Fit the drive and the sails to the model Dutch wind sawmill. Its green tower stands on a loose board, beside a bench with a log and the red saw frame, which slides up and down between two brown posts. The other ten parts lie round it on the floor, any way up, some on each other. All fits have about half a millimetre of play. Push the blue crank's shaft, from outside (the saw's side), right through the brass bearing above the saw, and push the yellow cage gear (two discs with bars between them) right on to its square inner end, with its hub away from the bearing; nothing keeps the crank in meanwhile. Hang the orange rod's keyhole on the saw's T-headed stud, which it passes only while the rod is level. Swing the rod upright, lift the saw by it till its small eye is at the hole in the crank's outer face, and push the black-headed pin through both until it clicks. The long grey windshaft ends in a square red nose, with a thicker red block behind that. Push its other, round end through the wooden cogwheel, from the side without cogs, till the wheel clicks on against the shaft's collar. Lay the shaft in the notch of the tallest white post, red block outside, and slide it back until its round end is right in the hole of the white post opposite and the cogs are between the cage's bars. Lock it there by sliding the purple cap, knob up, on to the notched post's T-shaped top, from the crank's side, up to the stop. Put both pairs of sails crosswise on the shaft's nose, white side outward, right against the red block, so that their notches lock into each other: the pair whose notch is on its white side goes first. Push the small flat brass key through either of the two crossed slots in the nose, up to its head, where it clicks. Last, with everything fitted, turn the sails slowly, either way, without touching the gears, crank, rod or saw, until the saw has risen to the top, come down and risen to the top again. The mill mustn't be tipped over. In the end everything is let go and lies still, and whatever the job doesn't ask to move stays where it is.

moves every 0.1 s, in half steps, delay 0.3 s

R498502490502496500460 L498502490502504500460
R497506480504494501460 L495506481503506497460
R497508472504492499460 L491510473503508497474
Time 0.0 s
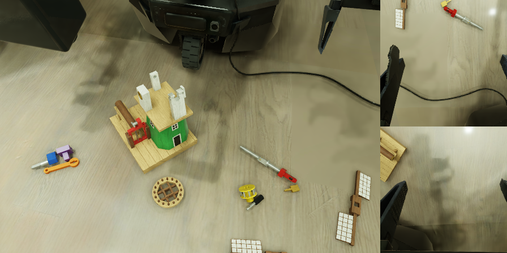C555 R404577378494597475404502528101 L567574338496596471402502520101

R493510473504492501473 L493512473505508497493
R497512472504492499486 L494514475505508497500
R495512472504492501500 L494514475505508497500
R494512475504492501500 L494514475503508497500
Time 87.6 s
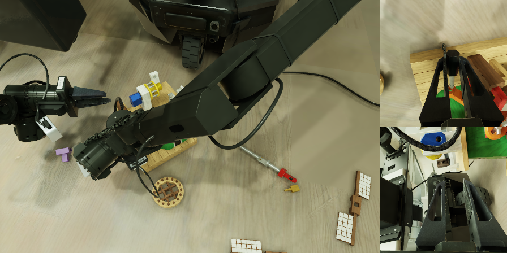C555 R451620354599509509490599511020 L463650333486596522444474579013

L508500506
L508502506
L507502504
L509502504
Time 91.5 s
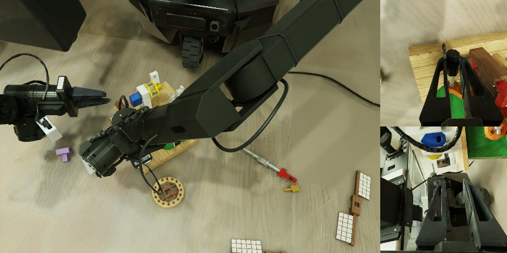C555 R451620354599509509490599511019 L465651334486597522445474579013

L498498499
hold
hold
hold
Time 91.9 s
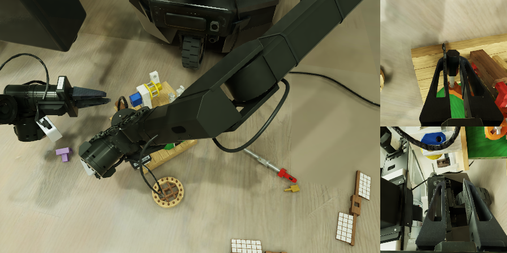C555 R451620354599509509490599511019 L465650333486597522444474579013

hold
L500498502
L503498503
L507500504
L505500505
L507500504
L507500504
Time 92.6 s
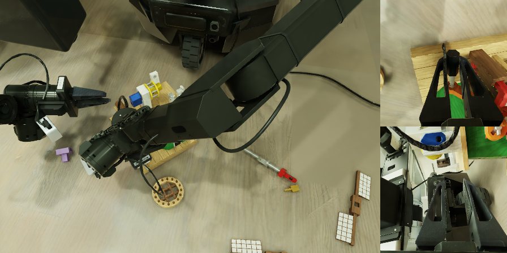C555 R451620354599509509490599511019 L465650334485597521444474579013

L507502504
L505502505
L505502505
L505502503
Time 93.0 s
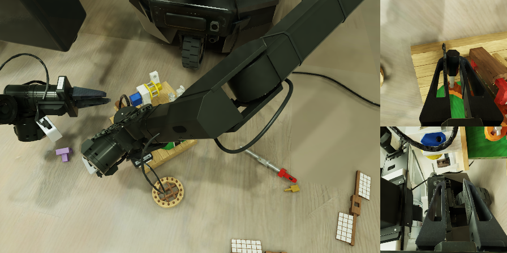C555 R451620354599509509490599511019 L465650334485597521444474579013

L505502503
L503502503
L503502503
hold
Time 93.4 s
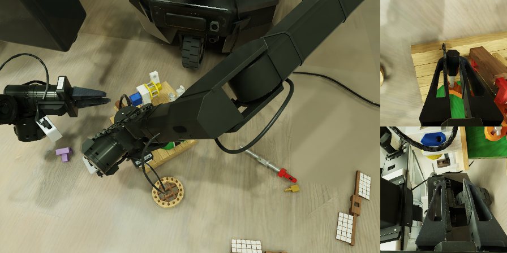C555 R451620354599509509490599511019 L466650334485597521444474579013

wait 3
L502500501
L505500503
L505500505
L505500503
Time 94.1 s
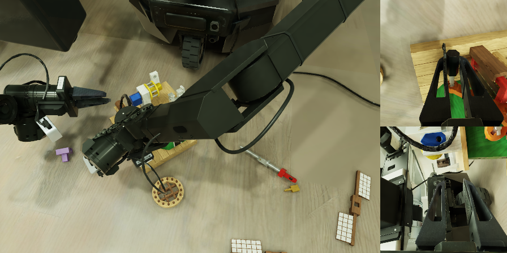C555 R451620354599509509490599511019 L466650334485597521444474579013

L507500502
L504500501
hold
hold
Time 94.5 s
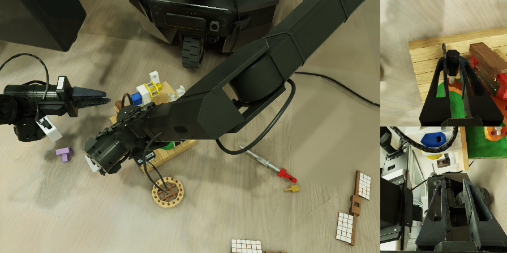C555 R451620354599509509490599511019 L467650335485597521444474579013

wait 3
L505492495503502495490
L509484485506504492490
L512478481505504495490
L510476481
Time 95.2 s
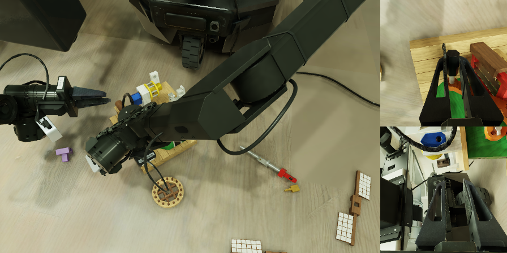C555 R451620354599509509490599511019 L467649335485596522444474579013

L504472483
L501468481
L500466484
L500468485
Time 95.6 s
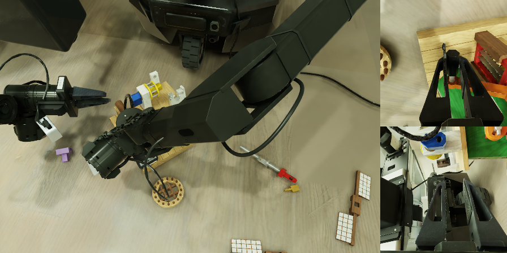C555 R451620354599509509490599511019 L470645332489596525446473580013

L499466490
L500466492
L497466495
L495466495
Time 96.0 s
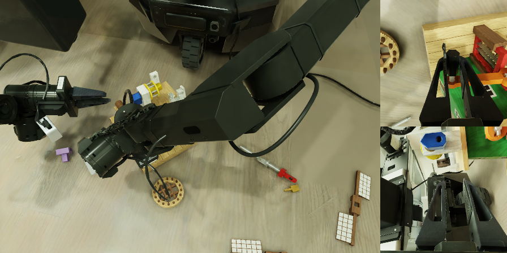C555 R451620354599509509490599511019 L471640330489596525446473579013

L493466498
L494466500
L490468501
L488470503
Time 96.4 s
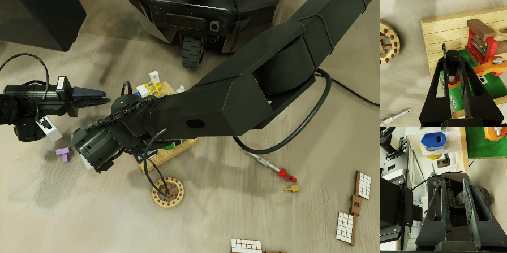C555 R451620354599509509490599511019 L471633331489596525446473579013

L487470505
L487470505
L484472508
L482474509
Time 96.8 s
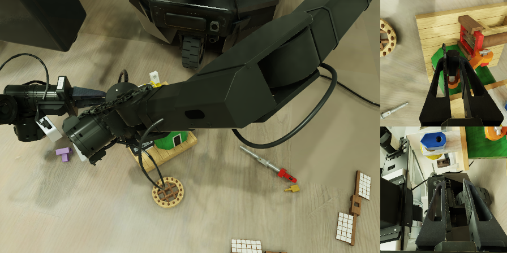C555 R451620354599509509490599511019 L469628332489596525446473579013

L482478511
L481480513
L483484506
L488490501
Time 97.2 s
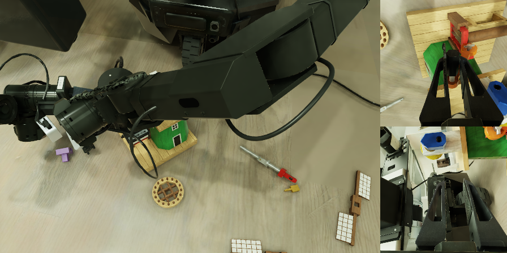C555 R451620354599509509490599511019 L467623336489596526446473580013

L491494498
L492494500
L490492501
L490494501
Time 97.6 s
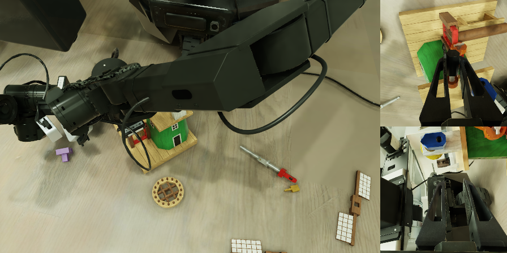C555 R451620354599509509490599511019 L466622337489596526446473580013

L490494501
L490494501
L492496500
L495496495
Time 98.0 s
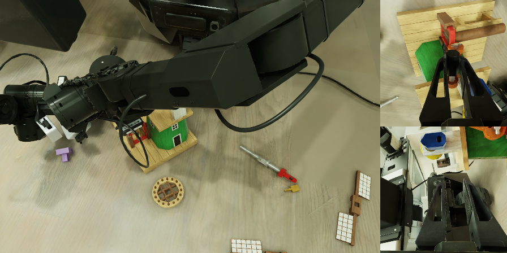C555 R451620354599509509490599511019 L465621338489596526446473580013

L495498495
L495498495
L497498495
L497498497
L498498499
hold
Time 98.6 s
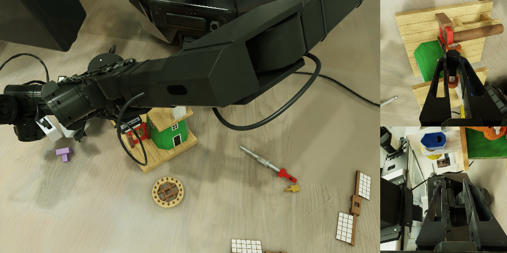C555 R451620354599509509490599511019 L464621338489596525446473580013

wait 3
L494496501498498500490
L490494502
L489492505
L492496502
L493496504
L493496504
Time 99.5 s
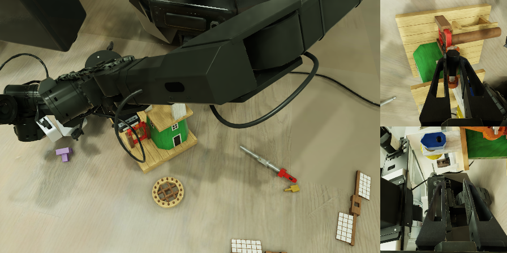C555 R451620354599509509490599511019 L463620339489596524445474579013

L491496506
L493496506
L495498505
L495498505
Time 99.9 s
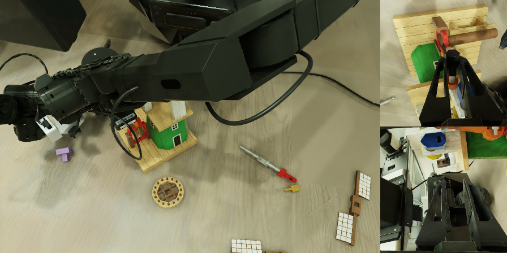C555 R451620354599509509490599511019 L461619340488596524445474579013

L495498505
L494498508
L495498505
L495498505
